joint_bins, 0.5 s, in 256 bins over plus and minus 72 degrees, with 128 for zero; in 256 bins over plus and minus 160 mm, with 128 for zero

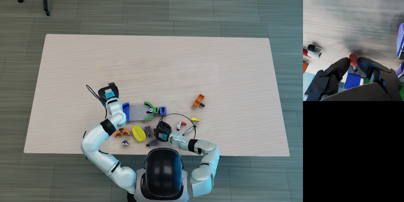R joints -54 -34 92 13 -83 18 -9, 266 -23 18, 58 -16 -80, -4 97 -23, 13, tips -10 73 124, -9 93 122, -47 42 56. L joints -110 72 -94 -10 -14 71 -17, 351 232 256, -1 0 -100, 98 19 -1, 94, tips 19 25 124, 20 136 130, 46 40 54. Camera 59 57 1200, 30 0 -95, 3 -100 1

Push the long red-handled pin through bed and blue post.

126 130 127 133 130 126 125 0 128 128 128 128 128 128 128 128 128 128 128 128 128 128 128 128 255 128 128 128 128 128 128 128 128 128
